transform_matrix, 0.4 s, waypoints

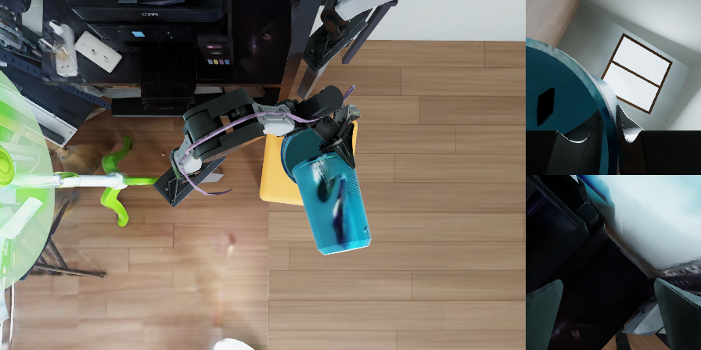R 271 -253 853, 83 1 -56, 1 -100 1, 87. L -314 -33 678, -97 -11 -20, -12 -47 87, 11. Camera -178 173 1404, 1 -2 -100, -69 -72 1
right matrix: 0.560 0.014 0.829 0.271 0.015 -1.000 0.007 -0.253 0.829 0.008 -0.560 0.853; gripper: 0.087
left matrix: 0.191 -0.125 -0.974 -0.314 -0.874 -0.474 -0.111 -0.033 -0.447 0.872 -0.199 0.678; gripper: 0.011

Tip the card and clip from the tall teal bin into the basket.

right matrix: 0.559 0.014 0.829 0.271 0.014 -1.000 0.007 -0.253 0.829 0.007 -0.559 0.854
left matrix: 0.098 -0.102 -0.990 -0.305 -0.816 -0.577 -0.021 -0.039 -0.570 0.810 -0.139 0.678; gripper: 0.000
